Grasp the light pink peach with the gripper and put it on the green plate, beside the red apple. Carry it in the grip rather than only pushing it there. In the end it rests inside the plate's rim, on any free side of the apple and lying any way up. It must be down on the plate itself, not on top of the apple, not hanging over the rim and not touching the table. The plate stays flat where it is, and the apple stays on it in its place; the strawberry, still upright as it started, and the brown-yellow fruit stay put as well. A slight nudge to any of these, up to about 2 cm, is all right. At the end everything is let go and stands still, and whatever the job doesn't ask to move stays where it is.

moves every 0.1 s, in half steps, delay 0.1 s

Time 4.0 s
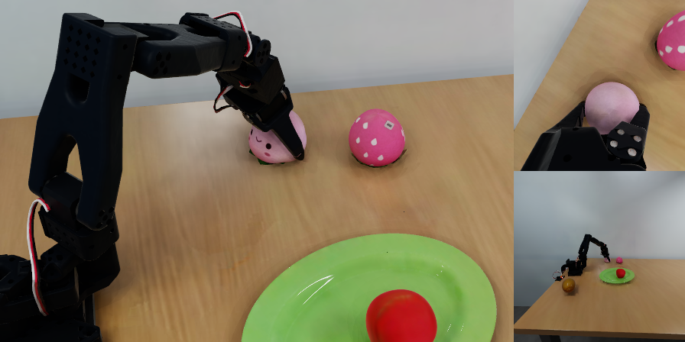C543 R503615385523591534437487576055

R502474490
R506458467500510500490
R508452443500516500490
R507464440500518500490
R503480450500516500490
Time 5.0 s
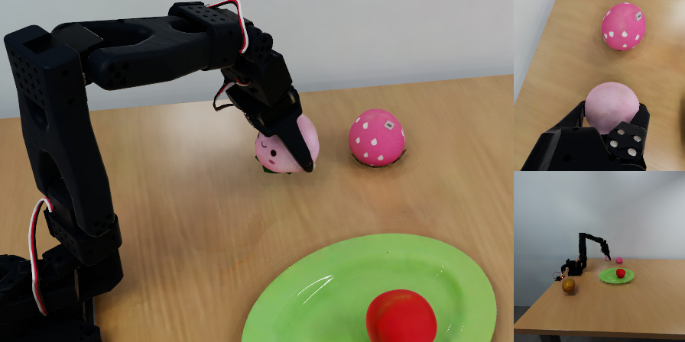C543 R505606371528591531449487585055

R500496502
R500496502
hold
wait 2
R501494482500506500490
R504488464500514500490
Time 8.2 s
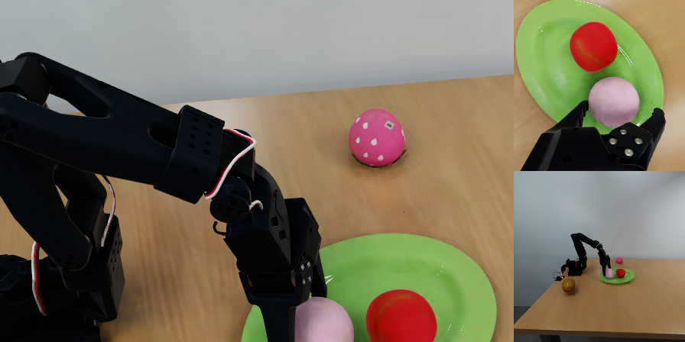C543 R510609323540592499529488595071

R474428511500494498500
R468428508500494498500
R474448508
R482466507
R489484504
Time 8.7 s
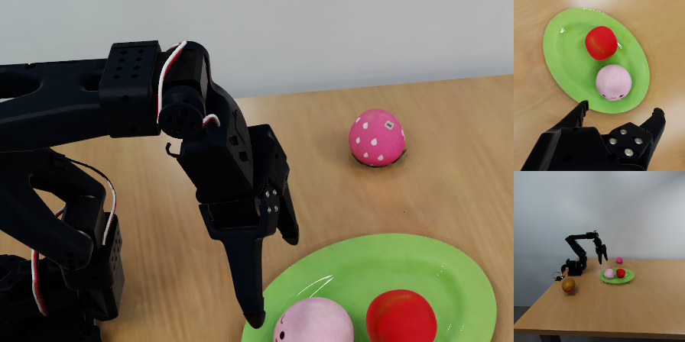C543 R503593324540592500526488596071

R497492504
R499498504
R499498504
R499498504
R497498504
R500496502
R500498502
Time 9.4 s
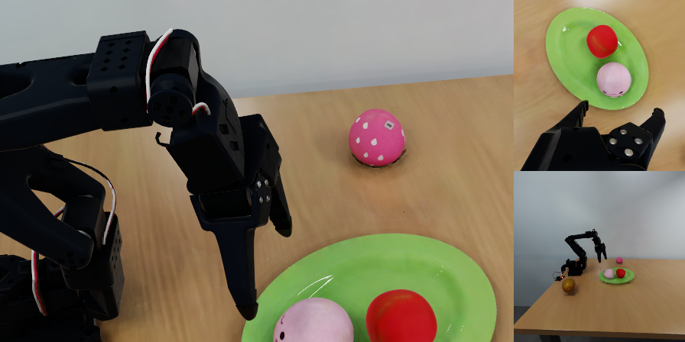C543 R503592325541591500525488596071

hold
hold
hold
hold
hold
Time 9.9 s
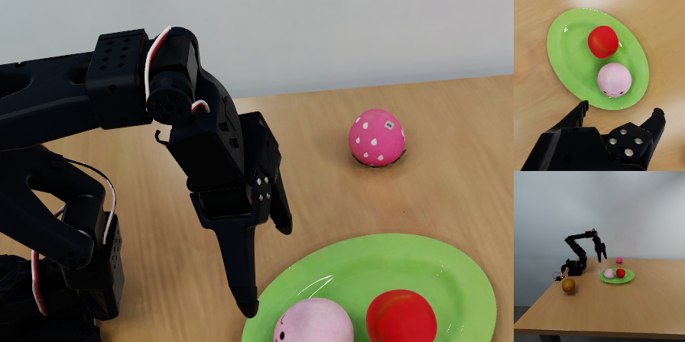C543 R503592325541591501525488596071

hold
hold
hold
hold
hold
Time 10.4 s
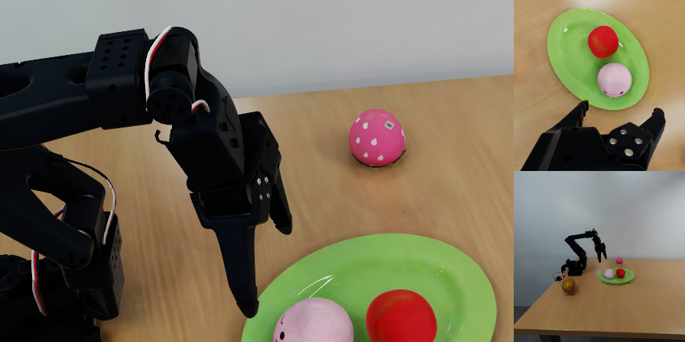C543 R503592325541591501525488596071

hold
hold
hold
hold
hold
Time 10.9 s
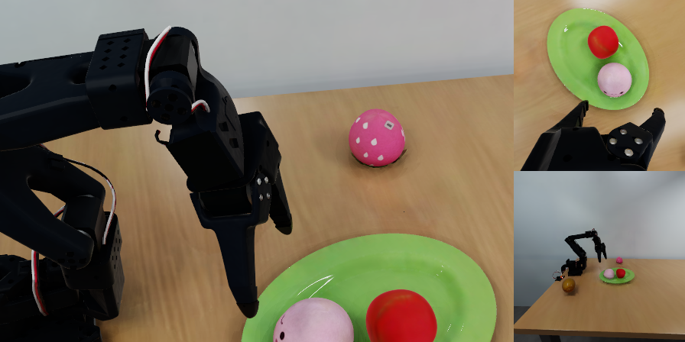C543 R503592325541591501525488596071

done
